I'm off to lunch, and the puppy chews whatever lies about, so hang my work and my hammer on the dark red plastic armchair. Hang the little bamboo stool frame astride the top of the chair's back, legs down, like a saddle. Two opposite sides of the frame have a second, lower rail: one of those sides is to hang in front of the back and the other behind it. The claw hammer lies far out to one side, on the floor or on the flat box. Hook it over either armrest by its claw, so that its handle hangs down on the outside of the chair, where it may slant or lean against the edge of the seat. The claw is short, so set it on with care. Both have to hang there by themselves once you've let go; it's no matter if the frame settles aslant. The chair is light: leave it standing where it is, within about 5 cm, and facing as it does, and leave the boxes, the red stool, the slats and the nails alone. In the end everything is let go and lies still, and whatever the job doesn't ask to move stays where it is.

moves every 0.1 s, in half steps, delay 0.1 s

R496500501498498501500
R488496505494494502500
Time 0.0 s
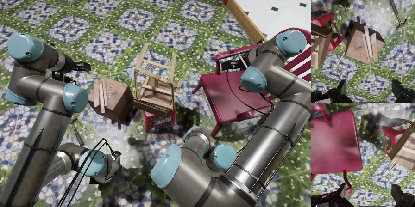C562 R596651377493589546400495495088 L416647371499587549400501497087

R472494510485488504500
R456490519474482506500
R435486525463474505500
R413486533451466504500
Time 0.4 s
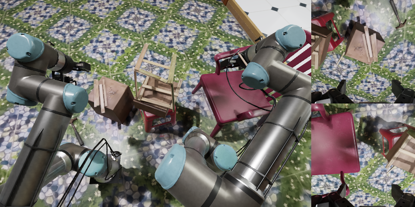C562 R594650377491590542401494492088 L416647371499587549400501497087

R393486540443458501500
R371490545435450494500
R349496547430442488500
R328502547425436479500
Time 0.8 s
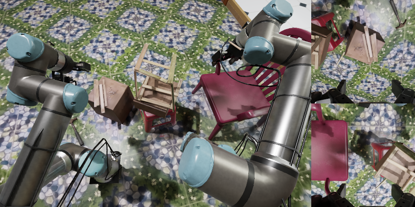C562 R582648382485597517403489477088 L416647371499587549400501497087

R307512544426430471500
R291520537427426462500
R275528527432422455500
R265536511438420448500
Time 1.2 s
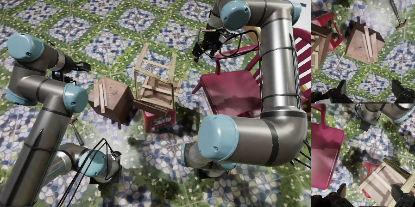C562 R560649388495598483412487454088 L416647371499587549400501497087

R259544498445420444500
R262550483453420443500
R271552469461424444500
R289552460469430448500
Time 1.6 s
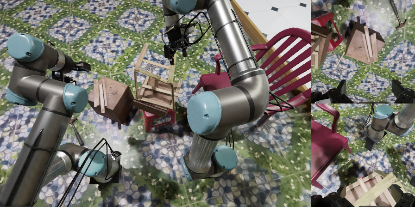C562 R532654388525590463429491430088 L416647371499587549400501497087

R317548455477438454500
R349542457484450462500
R390532464488462473500
R428522476493476482500
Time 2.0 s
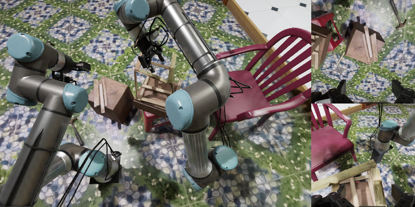C562 R509659383551578464449494414088 L416647371499587549400501497087

R459514485497486490500
R478508492498492494500
R489506496
R494504499
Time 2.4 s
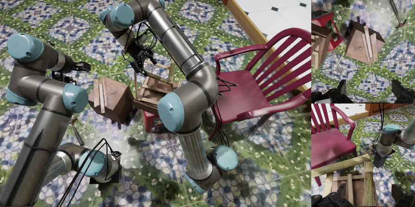C562 R502661381558574467455495411088 L416647371499587549400501497087

hold
hold
hold
hold
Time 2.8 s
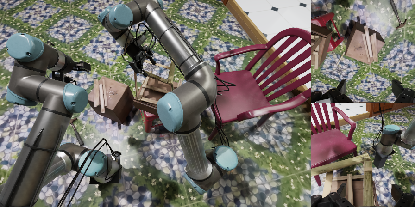C562 R502662381559574467456495410088 L416647371499587549400501497087

hold
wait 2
R509506495500500500470
R517514489500500500470
R523520486499500498470
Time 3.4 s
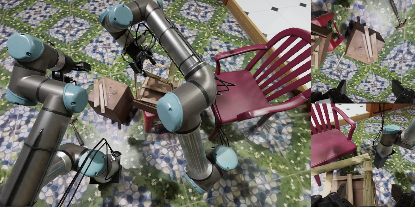C562 R502662381559574467456495410088 L416647371499587549400501497087

R526518484
R526518484499500498477
R524518485499500498494
R523516486
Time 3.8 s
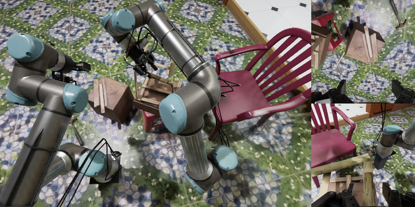C562 R505665379560573466456495410058 L416647371499587549400501497087

R521516488
R519514489
R518514490
R516512492
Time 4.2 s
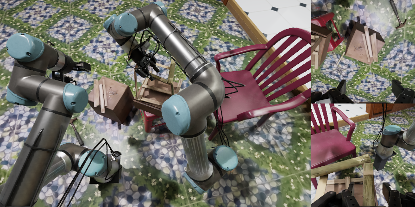C562 R507667378560572466456494410058 L416647371499587549400501497087

R515510493
R515510493
R510506494
R509506495
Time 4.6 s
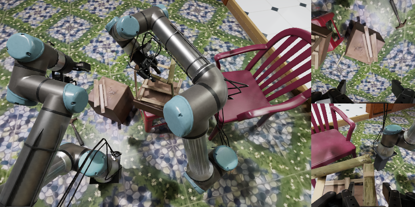C562 R509669377560572466456494410058 L416647371499587549400501497087

R509504495
R509504495
R509504495
R507504496
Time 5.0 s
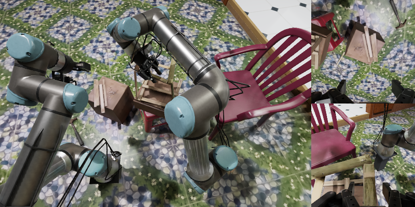C562 R510670377560572466456494410058 L416647371499587549400501497087

R507502496
R507502496
R507502496
R506502495
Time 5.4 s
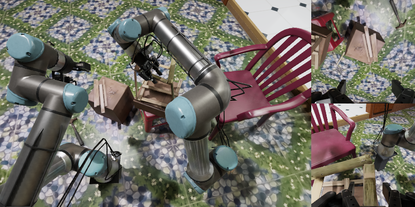C562 R510671376560572466456494410058 L416647371499587549400501497087

R506502495
R506502495
R507502496
R506502498
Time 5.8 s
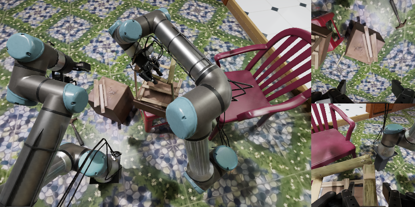C562 R511672376560572466456494410058 L416647371499587549400501497087

R506500498
R506500498503500500460
R506500498503500500460
R503498497503500500460
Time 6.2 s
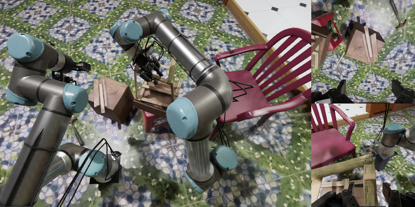C562 R511673376560572466456494410058 L416647371499587549400501497087

R503498497
R502498499500500500460
R502496499500500500466
R502496499500500500475
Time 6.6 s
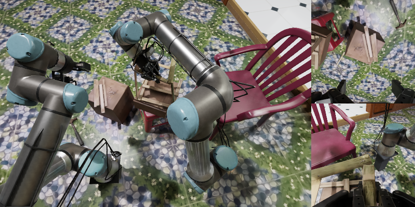C562 R512673375560572466456495410026 L416647371499587549400501497087

R502496499500500500475
R502496499500500500475
hold
hold
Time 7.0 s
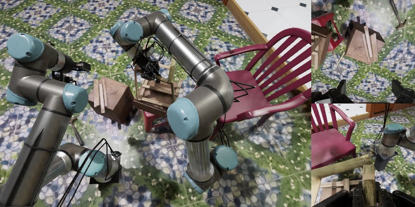C562 R512672375560572466456495410026 L416647371499587549400501497087

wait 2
R498478501
R500458500
R508422501498502501490
R517394502497506503490
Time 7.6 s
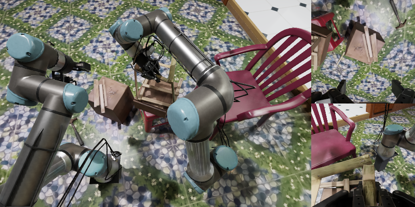C562 R512670375560572466456495410026 L416647371499587549400501497087

R544380503491520511490
R569374505483532517490
R588384505479542525490
R598396505477548529490
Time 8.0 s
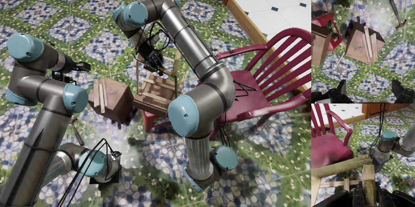C562 R517656375555573460450491414026 L416647371499587549400501497087

R599408503477552532490
R598414499480554535490
R594422500481554537490
R588426499482554538490
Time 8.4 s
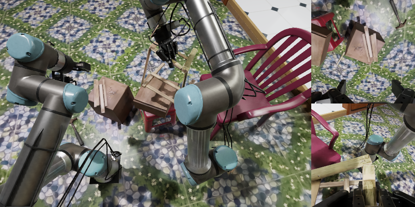C562 R529644376535575443436476428026 L416647371499587549400501497087

R584430500485554541490
R579430501488556541490
R575432503491556542490
R572432505493556542490
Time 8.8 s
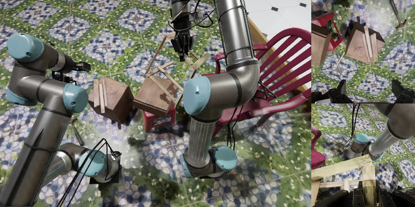C562 R539635376509574433426460446026 L416647371499587549400501497087

R569432508496556542490
R567432509499556543490
R564430511501556541490
R564430514503556541490
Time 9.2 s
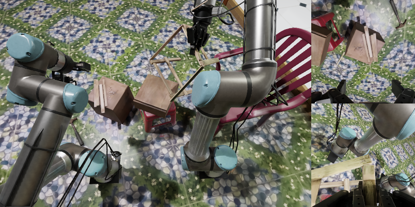C562 R547628377484572432424447462026 L416647371499587549400501497087

R564428517508556540490
R564426520509556539490
R563426523514556538490
R563424523515556537490
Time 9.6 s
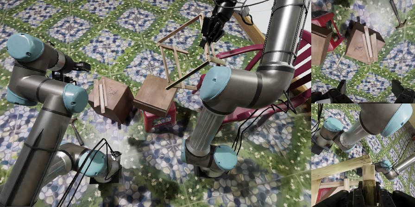C562 R555619378457568441427435479026 L416647371499587549400501497087

R565424524518556537490
R566424526519556536490
R570422528521556535490
R571422529523558533490
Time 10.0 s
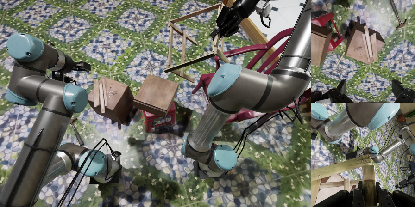C562 R564609381432562460436424492026 L416647371499587549400501497087

R574420529524558529490
R577418530526558528490
R580418530529558525490
R583416527530558524490
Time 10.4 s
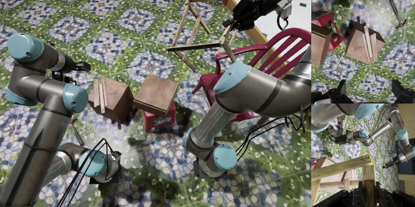C562 R572600384418554484445416498026 L416647371499587549400501497087

R586416525531558521490
R587416523532560520490
R590416521533560517490
R592416520531560516490
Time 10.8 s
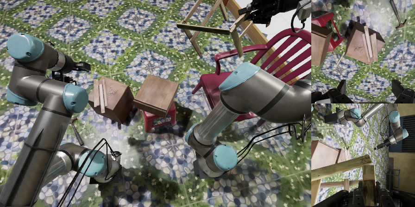C562 R582589387412547512453412500026 L416647371499587549400501497087

R595416517533560514490
R597414513533560511490
R597414510533560509490
R598414505534560506490
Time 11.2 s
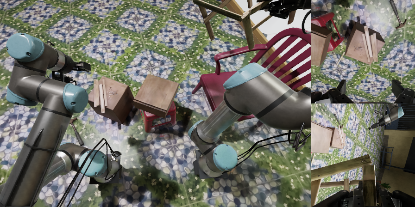C562 R592581389415539536458409499026 L416647371499587549400501497087

R597414500532562504490
R597414497533562502490
R573434497524548501490
R550454497517532502490
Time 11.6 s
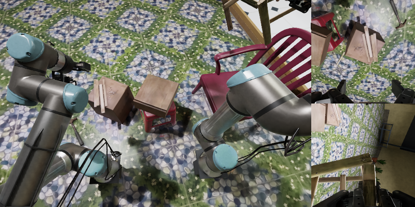C562 R605569390429529564460409497025 L416647371499587549400501497087

R530474498510518499490
R516488500506508501490
R508494501
R506498501
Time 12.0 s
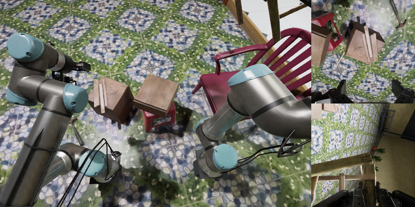C562 R609565389435526572459409496025 L416647371499587549400501497087

hold
hold
hold
hold
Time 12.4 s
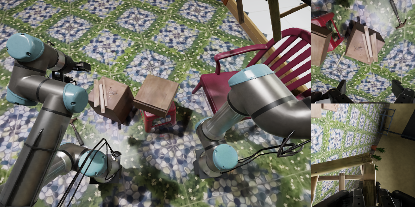C562 R609564389436525573459409495025 L416647371499587549400501497087

hold
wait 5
R504500507501504502490
R519502526505508503490
R541504552512518508490
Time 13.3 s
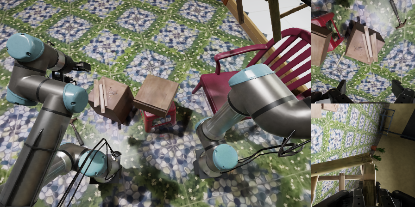C562 R610565390436525573460409496025 L416647371499587549400501497087

R564508580520528512490
R589514603527538517490
R610526619531546521490
R625538625533552524490
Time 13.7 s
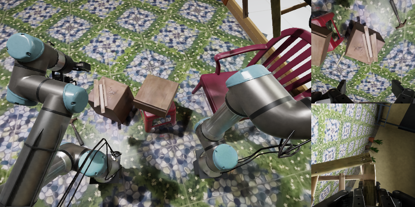C562 R616565396441518579463407494025 L416647371499587549400501497087

R632550621535556526490
R631560607532556526490
R620566590528554524490
R602562569521546519490
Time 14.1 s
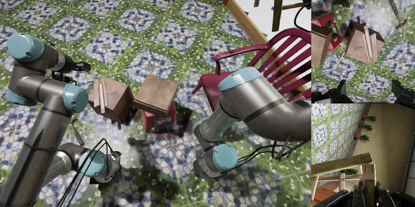C562 R633571413461499592472405487025 L416647371499587549400501497087

R577552548514536514490
R550534529509524508490
R527520514505514503490
R512508505504508502490
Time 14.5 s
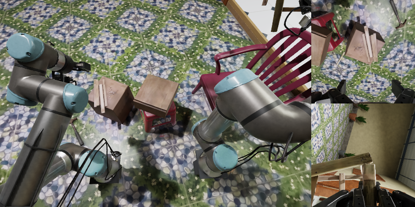C562 R643578420476491597476404485025 L416647371499587549400501497087

R504502502
hold
R497496500
R497496500
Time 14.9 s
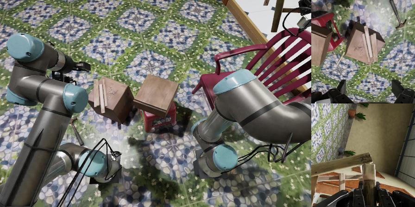C562 R645579421479489597477404484025 L416647371499587549400501497087

R497496500
hold
hold
hold
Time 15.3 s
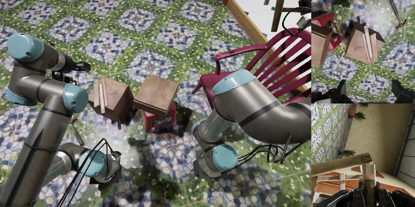C562 R645579421479489597477404484025 L416647371499587549400501497087

hold
R503502500
R514506507501504502490
R530512514504512507490
R549520524505520512490
R569532533508528516490
R589544538509536521490
R607560541511544525490
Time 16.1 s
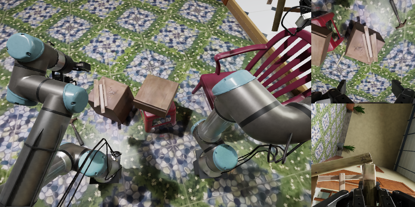C562 R649580423487486598479404483025 L416647371499587549400501497087

R620576538510552528490
R629592533509558529490
R634610523507562530490
R635626512506566532490
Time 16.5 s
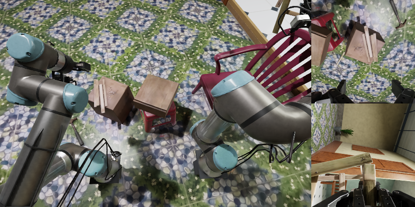C562 R660586427505482598485403483025 L416647371499587549400501497087

R631642498503568531490
R623652486500568531490
R613660470496568529490
R600662458495566528490
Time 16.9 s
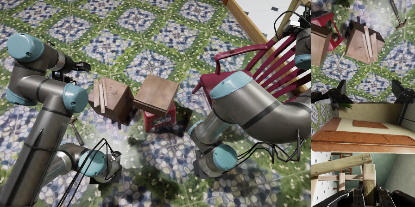C562 R678603428538482591494402483025 L416647371499587549400501497087

R585660449492564525490
R572652443492558522490
R558640441491552518490
R545624444492544515490
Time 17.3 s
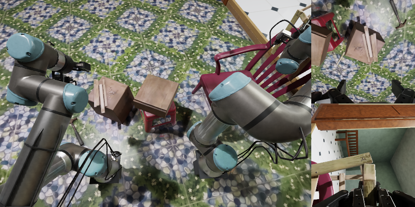C562 R689621423562490578500401487025 L416647371499587549400501497087

R533602452492536512490
R522576464494526508490
R514552476497518505490
R508532485497510503490
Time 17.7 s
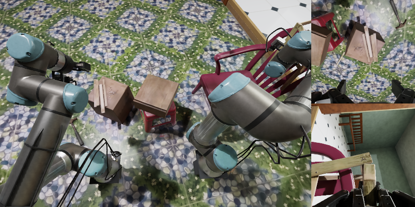C562 R693633417574495567504401489025 L416647371499587549400501497087

R505520493498506501490
R503514497
R503510500
R503508500
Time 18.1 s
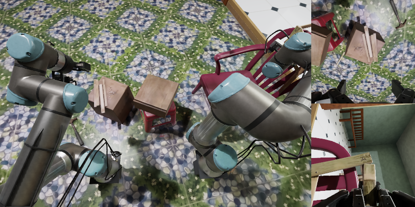C562 R694635415576496565504401490025 L416647371499587549400501497087

R501508502
R501506502
hold
hold
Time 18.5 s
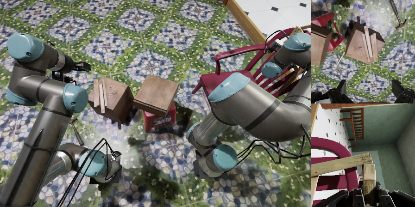C562 R694636415576497565504401490025 L416647371499587549400501497087

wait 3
R497498500
R497500500
R497502500501500502490
R494504499
R494504499500502503490
R496504498
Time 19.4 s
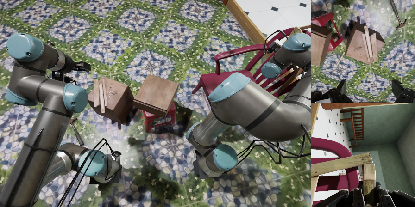C562 R694637415576497565504401490025 L416647371499587549400501497087

R496504498
R499504498
R499504498
R500506500
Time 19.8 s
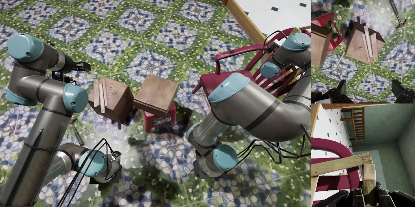C562 R693637415577498564505401490025 L416647371499587549400501497087

R500508500
R500508500
R500510500
R502510499
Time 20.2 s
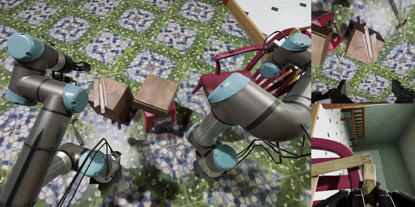C562 R693638415577498564505401490025 L416647371499587549400501497087

R502510499
R502510499
R502510499
R503510500
